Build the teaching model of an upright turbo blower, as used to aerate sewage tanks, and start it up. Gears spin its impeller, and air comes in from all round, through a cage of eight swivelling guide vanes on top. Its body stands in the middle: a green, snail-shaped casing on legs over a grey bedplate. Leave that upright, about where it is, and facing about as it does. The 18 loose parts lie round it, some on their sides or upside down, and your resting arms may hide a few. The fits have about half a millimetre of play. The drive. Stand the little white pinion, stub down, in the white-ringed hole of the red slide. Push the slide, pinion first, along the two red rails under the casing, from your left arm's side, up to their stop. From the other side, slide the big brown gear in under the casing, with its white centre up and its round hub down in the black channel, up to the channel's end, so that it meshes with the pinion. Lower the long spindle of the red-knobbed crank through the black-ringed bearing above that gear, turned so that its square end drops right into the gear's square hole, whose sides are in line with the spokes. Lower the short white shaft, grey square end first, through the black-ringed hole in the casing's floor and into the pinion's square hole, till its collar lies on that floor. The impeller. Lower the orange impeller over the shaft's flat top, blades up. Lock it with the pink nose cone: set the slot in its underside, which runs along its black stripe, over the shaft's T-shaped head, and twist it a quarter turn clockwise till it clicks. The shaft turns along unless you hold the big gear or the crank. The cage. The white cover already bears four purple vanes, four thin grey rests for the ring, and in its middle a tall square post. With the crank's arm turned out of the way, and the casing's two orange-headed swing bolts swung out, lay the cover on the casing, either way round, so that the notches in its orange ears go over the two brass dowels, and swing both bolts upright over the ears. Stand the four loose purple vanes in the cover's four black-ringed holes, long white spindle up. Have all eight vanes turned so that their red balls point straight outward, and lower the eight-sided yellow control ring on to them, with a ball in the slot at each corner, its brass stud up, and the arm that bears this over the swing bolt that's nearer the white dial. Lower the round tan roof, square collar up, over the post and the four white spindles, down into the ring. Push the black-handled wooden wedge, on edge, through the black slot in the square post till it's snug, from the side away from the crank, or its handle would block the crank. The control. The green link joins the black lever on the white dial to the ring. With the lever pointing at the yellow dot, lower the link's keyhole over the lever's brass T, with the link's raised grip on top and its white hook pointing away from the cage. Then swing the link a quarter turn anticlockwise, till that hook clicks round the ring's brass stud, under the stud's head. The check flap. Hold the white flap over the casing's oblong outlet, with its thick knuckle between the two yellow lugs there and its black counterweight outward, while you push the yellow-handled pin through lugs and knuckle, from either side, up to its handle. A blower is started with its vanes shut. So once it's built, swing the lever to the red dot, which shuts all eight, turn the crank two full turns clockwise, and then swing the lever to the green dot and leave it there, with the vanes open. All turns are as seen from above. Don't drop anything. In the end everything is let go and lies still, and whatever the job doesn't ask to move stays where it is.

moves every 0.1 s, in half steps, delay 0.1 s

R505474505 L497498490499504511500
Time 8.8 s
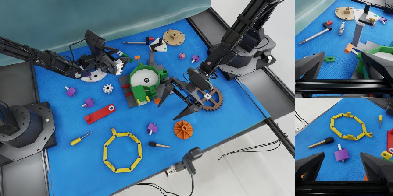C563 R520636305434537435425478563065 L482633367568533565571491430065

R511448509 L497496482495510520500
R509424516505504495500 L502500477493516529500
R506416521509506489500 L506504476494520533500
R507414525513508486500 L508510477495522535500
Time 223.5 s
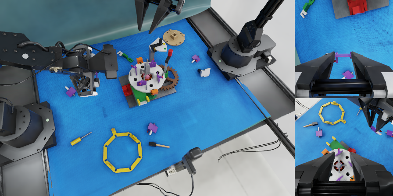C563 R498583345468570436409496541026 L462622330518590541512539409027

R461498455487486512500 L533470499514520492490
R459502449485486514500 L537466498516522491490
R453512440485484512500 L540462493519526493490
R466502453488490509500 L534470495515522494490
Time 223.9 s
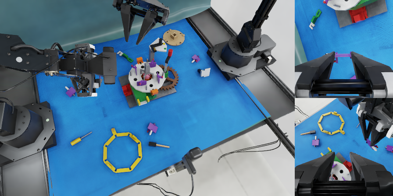C563 R489587338471563428406495534026 L466618329526585545503546411027

R486488471492494508500 L539462491518526491490
R498476486496496507500 L546452487524532489490
R504472493496498507500 L552444479528538488490
R507474494498498507500 L555440474528540488490
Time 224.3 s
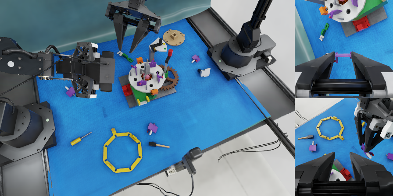C563 R486590334472561426405495531026 L470612327536579549492555417027

R507474494498498507500 L541456484520528490490
R507476494497498505500 L539460483518524491490
R507476494 L537462484518524491490
R507478496 L538462481518526491490
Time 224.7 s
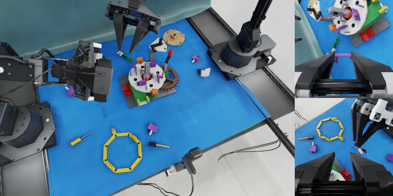C563 R486589334472560425405494531026 L475606324547572551482565426027

R505482496 L531468485514520492490
R504488499 L528476490511516493490
R501494498 L530480490511514493490
L530482490511514495490
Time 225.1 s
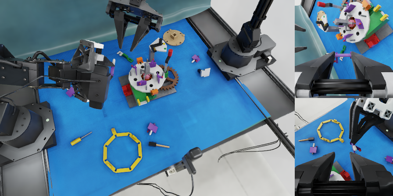C563 R486587334471559425405493531026 L479602322555566551477571433027

L528484488509514495490
L528486488509514495490
L528486488509514495490
L526488489509512495490
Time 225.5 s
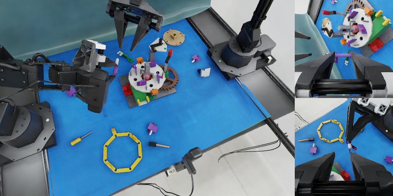C563 R486587333471559425405493530026 L481600321559562551475574438027

L521492492505510496490
L515496496504506499490
L512498499
L510500499
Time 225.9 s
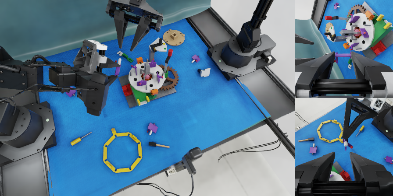C563 R486587333471559425405493530026 L483599320562560550474576441027

L510500499
L510500499
L510498497
L508496498
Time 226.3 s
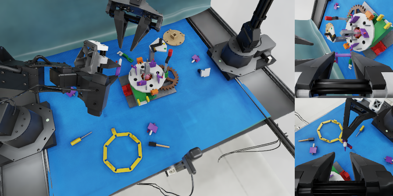C563 R486587333471559425405493530026 L483599320562560550473577442027

L506496498
L504496499
hold
hold
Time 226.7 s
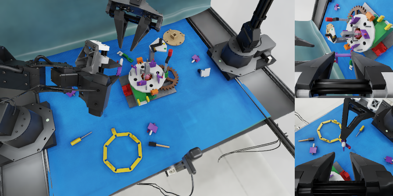C563 R486587333471559425405493530026 L484599320563560550473577442027

hold
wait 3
R495510489
R488516480
R491518482499498498500
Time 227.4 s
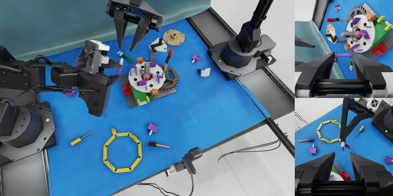C563 R486587333471559425405492531026 L484598320563560550473577442027

R490524480
R489526482
R487528483
R490524486
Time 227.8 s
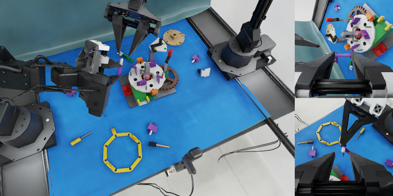C563 R485588329471559424405492530026 L484598320563560550473577442027

R491522490
R491524490
R490526486
R491524490
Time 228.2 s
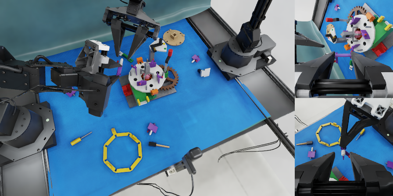C563 R484590327471558424405492530026 L484598320563560550473577442027

R491520490
R492520494
R495518495
R495516497
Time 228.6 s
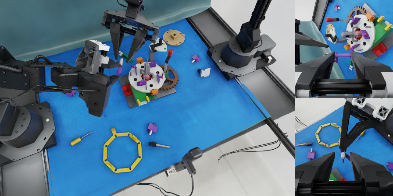C563 R484591326471558424405492530026 L484598320563560550473577442027

R496516499
R496516499
R496516499
R496512501
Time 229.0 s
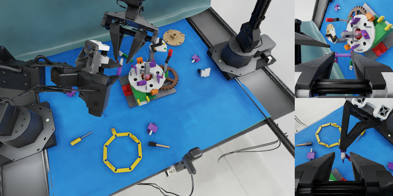C563 R483592326472559424405492530026 L484598320563560550473577442027

R498506501500500500474
R498504501500500500474
R500500500500500500486
R500502500500500500494
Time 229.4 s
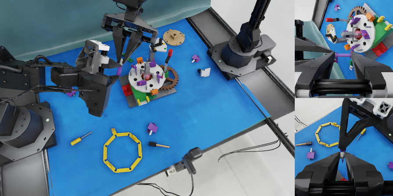C563 R483592326472559424405493530007 L484598320563560550473577442027

R500502500500500500494
R500500500500500500494
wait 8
L501500502500500500514
L500502500500500500514
L500502500500500500511
hold
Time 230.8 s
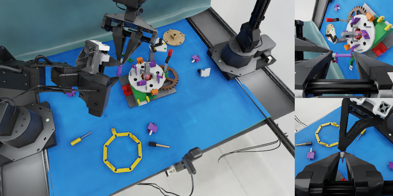C563 R483593326472559424405493530007 L484599319563560550473577442038

hold
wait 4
L485486490
L471474479
L460464469
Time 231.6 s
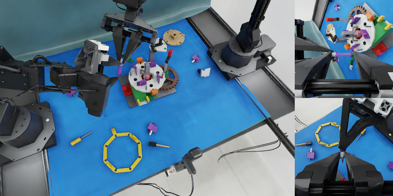C563 R483593326472559424405493530007 L483598319563560550473577442039

L457460466
R507500517509504493494 L453462465489496499500
R513500532517506485494 L453464465479492500500
R521516548528510480494 L456470467468490498500
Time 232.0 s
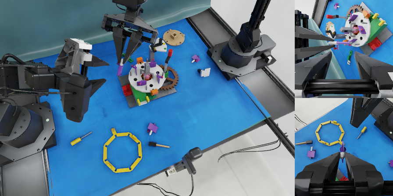C563 R484594327473562426405495531007 L476592313562561549474575439039

R525530562534514480494 L459480466465490499500
R518518549524512489494 L475488476475494501500
R519522553524512489494 L478494473475496501500
R525536562527514484494 L476496467471496500500
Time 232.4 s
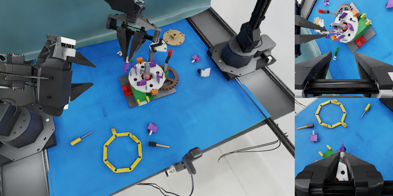C563 R487599334477575438407501536007 L469589308560569541478563425039

R522532556523514487494 L480494472475498501500
R523534560523514487494 L479494470473498501500
R526538565527516486494 L478496467471498502500
R525536560523514487494 L481496470475498501500
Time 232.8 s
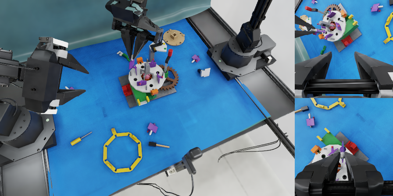C563 R490607342480585451410503543007 L465589303559575530480549415039

R526538563524514489494 L481494470475498501500
R531544566526514489494 L480494466471498502500
R528544565526514489494 L481494468471498502500
R526546555523512492494 L480494464471500500500
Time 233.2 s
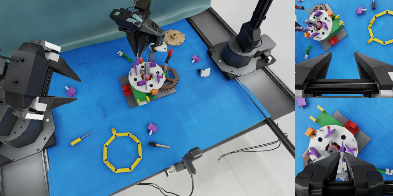C563 R494615351484592465413504550007 L461588297558580518480535409039

R521546548519510495494 L479496462471500500500
R517540539515508496494 L482496464473502501500
R512530528510506497494 L483506467475502501500
R507524519504504501494 L486512471480502501500
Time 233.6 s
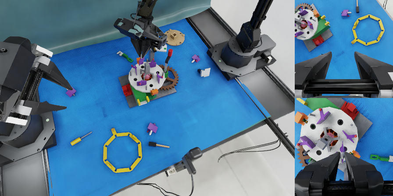C563 R496622357487596475416502554007 L458587290558581504480519404039

R504520515 L487516477482502501500
R504516514 L488518478484502502500
R505514511 L491516484488500501500
R505512511 L495516489492502502500
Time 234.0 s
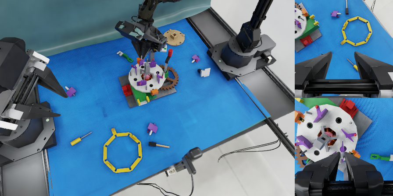C563 R497625358485596475416501555007 L455588286559581495480509403039

R505516511 L498512494
R505520511 L499510496
R505524511 L500508500
R505524511 L500508500
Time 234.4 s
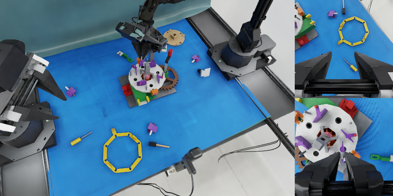C563 R497626358485596475416501555007 L455589285559581493479507402039

R507520511 L500508500
R505514511 L502506499
R505512511 L502504499
R505512511
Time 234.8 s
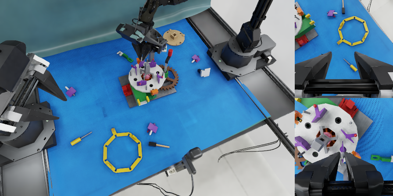C563 R497627358485596475416501555007 L455589285558581493479507402039

R505512511
R505510509
R504506505
R501502504
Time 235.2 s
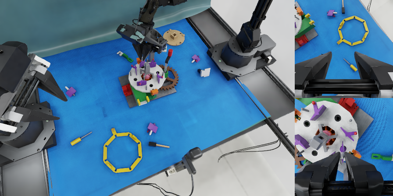C563 R497629359485596476417501555007 L455589285558581493479506402039

hold
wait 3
R501504502501502498494
R501506502
R501508502
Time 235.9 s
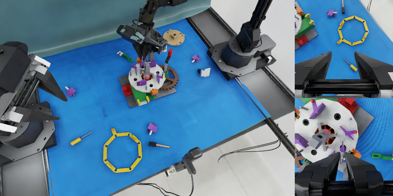C563 R497629359486596477417501555007 L455589285558581493479507403039

R499508498
R499510498
R500510500
R501512498
